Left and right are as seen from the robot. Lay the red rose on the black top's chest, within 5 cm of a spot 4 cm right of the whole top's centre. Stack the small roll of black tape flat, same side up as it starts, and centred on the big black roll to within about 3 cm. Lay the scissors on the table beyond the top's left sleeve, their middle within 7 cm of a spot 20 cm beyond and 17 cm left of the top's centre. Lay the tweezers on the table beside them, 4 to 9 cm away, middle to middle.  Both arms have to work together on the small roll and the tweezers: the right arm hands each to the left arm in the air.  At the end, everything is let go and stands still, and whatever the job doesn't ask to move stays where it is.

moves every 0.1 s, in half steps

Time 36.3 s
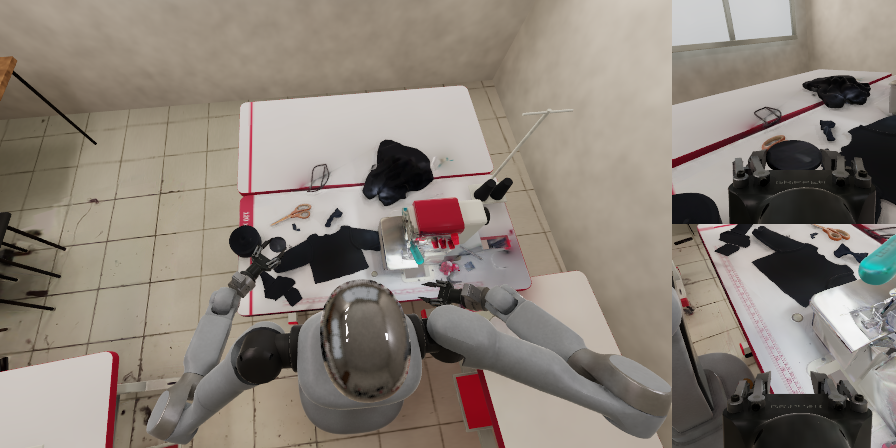C567 R571799308434570525532497595047e640677231 L438792355555525580581508442065e388739211

R574502520498506494500 L455502512498494496490
R576504524497506492500 L455500512
R572502526498508494500 L455502512498496498490
R572504528498508494500e505494516 L455502514
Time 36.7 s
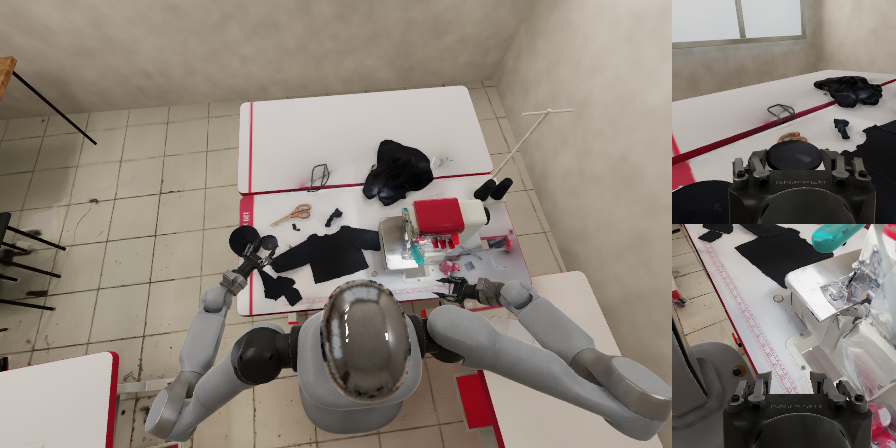C567 R585799312437573526536498593046e639677230 L430792358553525581583505445065e387738212

R571506530496506494494e508494523 L455502512498496498490
R568506529496504494494 L455500512500494496490e502508504
R569506533496506494494 L455500512500496496490e504510504
R567508533496506494500 L455502512498496496490
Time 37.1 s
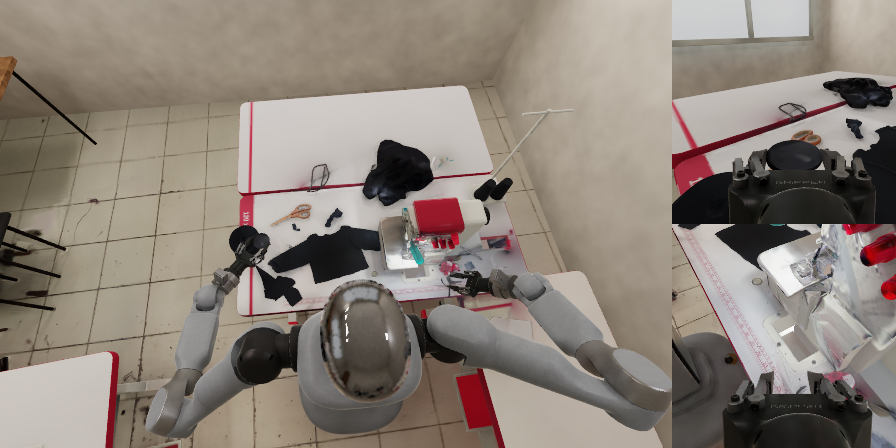C567 R600800319441577526540500592040e641677235 L420792360551524582585502447065e387739214

R565508537498506494500 L453502512498494498490
R565508539498506494500 L455504512498496498490
R563508541498506494500e513506533 L455504512498496498490
R562508543498506494500e513506537 L453506512498496498490
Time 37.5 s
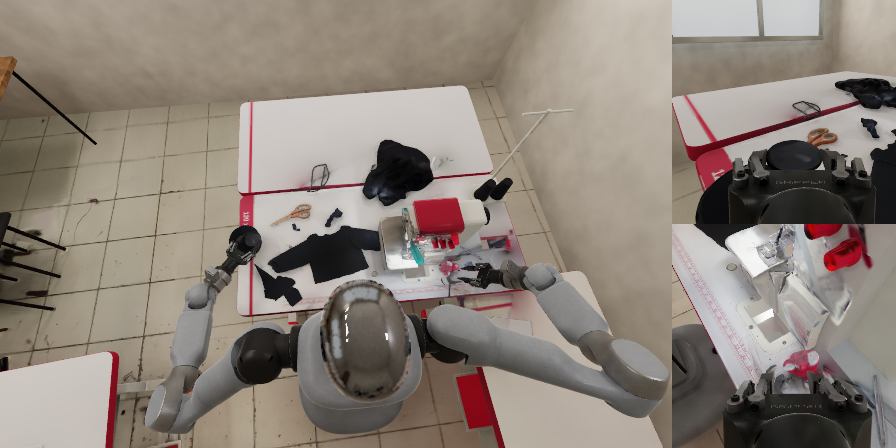C567 R613802326445579527544500590039e643680240 L411793363549524584586500450065e386740216

R561512539498506494494 L455508510498496496490
R561512541498506494494 L455510510
R561510541496506494493 L459516509500496498490
R562510545498506494500 L461522509
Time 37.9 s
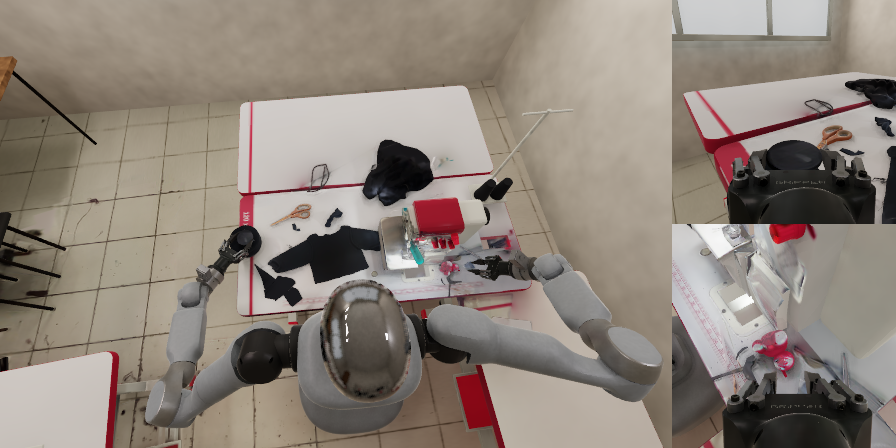C567 R625804334450582527547500588032e646683246 L403795365547524585587498452065e385741219

R560512545500506494500 L468532505
R558516544498506494500 L472538504
R534510527 L484524501
R530512526 L492518499
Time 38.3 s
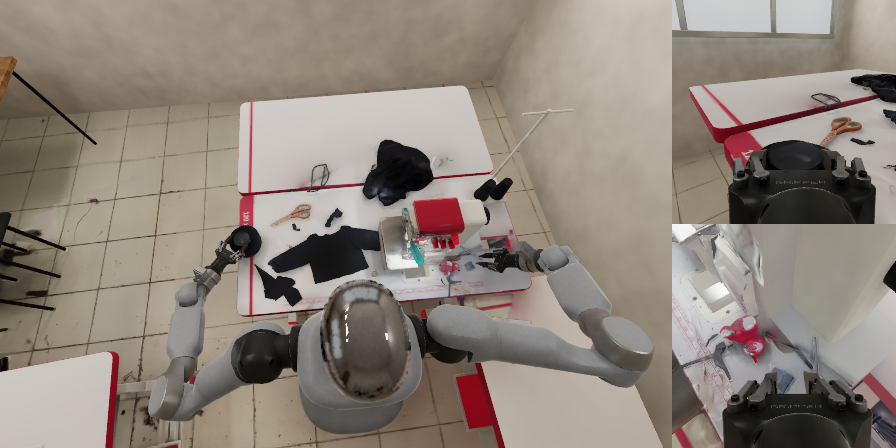C567 R634807341453584527550500587031e647687252 L398800366547524585588498452065e385743222

R532516526500502500500 L498516500
R534518525500504498500 L498518500
R521510512 L498510498
R513512509498500500495 L500506498
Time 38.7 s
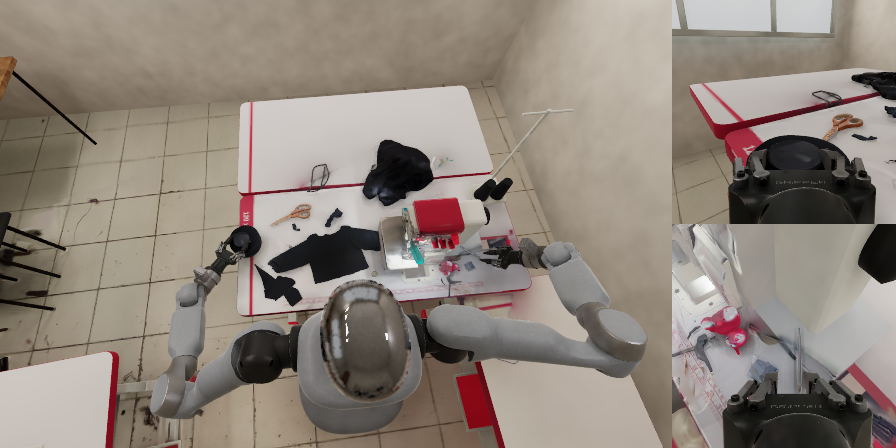C567 R639809345454584528551499586030e648690256 L397802366547524585588498452065e385744223

R511516509500500500495 L502506500
R511518509 L504506500
R512514505 L504504498
R508512505 L502502498
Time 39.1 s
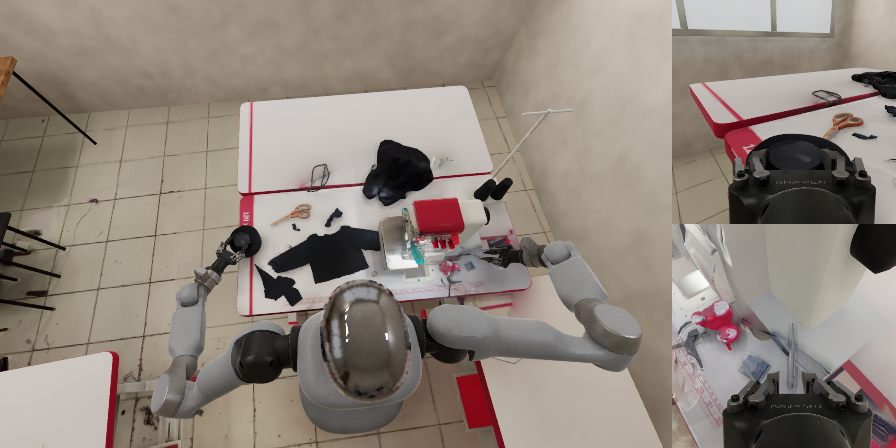C567 R641812346454584528551499586026e648691259 L397803366547524585588498452065e386745223

R506512506 L502504498
R506512504 L502504498
R508510503 L504504500
R506510502
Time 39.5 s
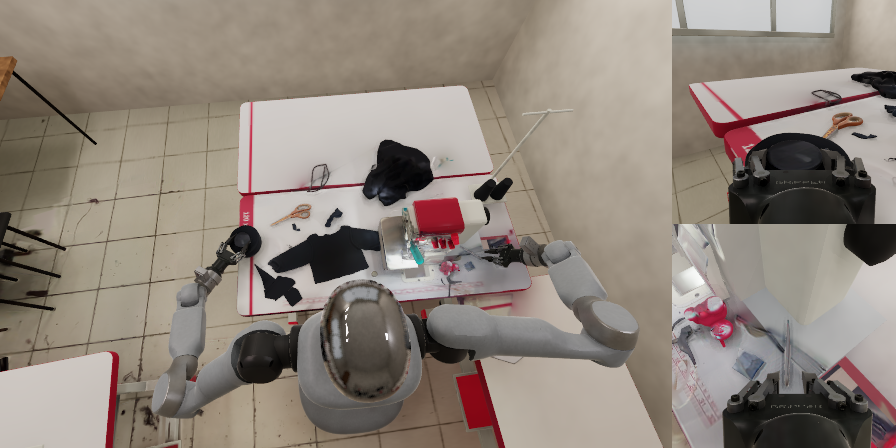C567 R643813347454584528551499586026e648692261 L398803366547524585588498452065e386745223

R502506500
R500504500
hold
hold
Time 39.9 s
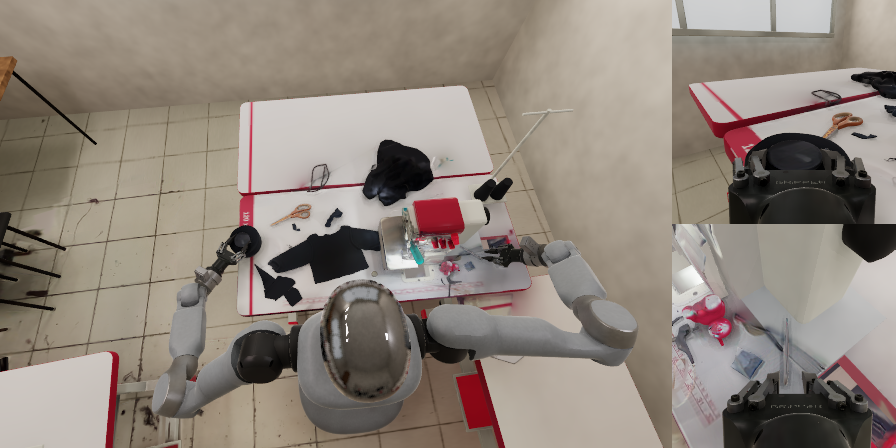C567 R643814348454584528551499586026e649693262 L398803366547524585588498452065e386745223

hold
hold
R490508501498502500500 L500502498498500500517
R480516504 L500502498498500500517
R472522506498502500500 L500502500500500500514
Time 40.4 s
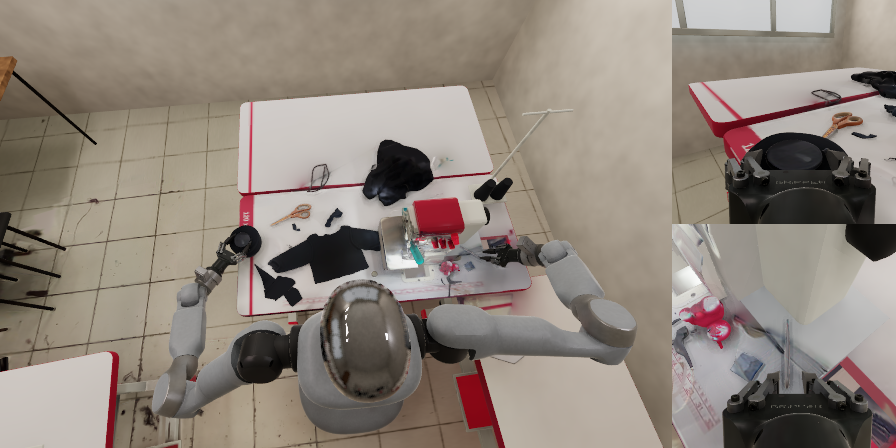C567 R641816348455585528552499585026e649693263 L398803366547524585588497452079e386745223

R470526506498504500500 L500500500500500500505
R480526506
R488526501
R496518502
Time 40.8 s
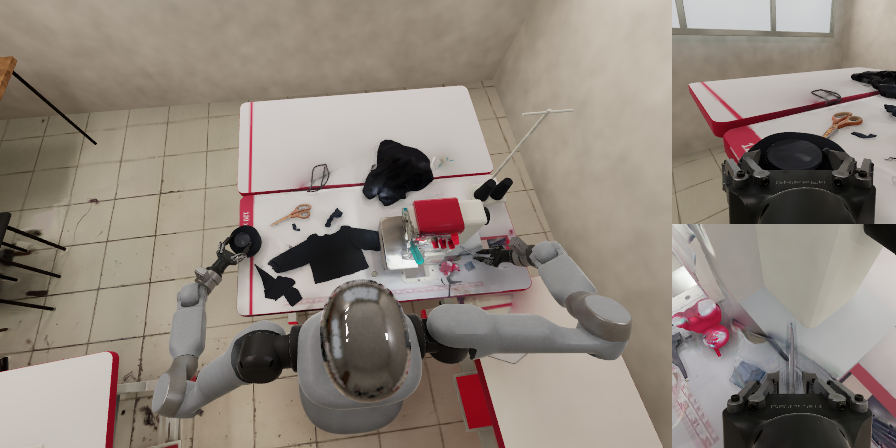C567 R638820349455585528553500585026e649695265 L398804366547524585588497452082e386745223

R500510500
R502502502502500500474
R502502500502500500474
R502502500500500500484
